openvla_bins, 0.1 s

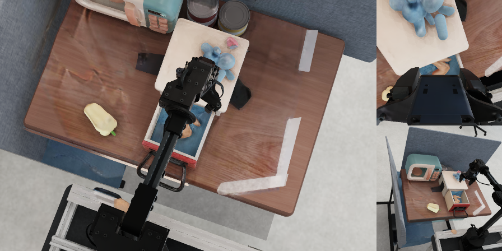R 17 -55 1014, 0 17 99, 74 66 -11, 55. Camera 1161, 0 -15 -99

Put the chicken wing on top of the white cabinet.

125 132 130 129 129 133 255
